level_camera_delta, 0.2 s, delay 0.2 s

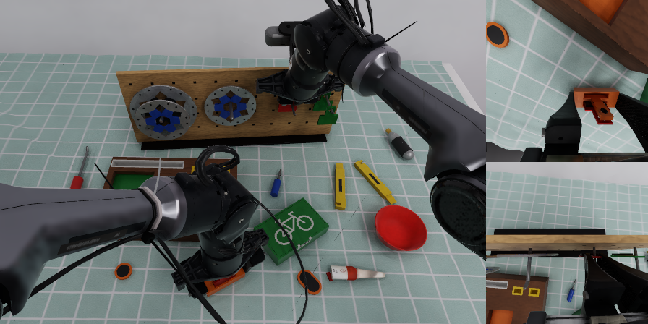R 102 418 495, -5 85 52, 100 1 9, 16. L -16 535 201, -1 100 1, 87 0 50, 68. Camera 551, 2 78 63, 100 -3 0

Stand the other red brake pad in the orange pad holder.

R500500500500500500484 L499490501501510501460
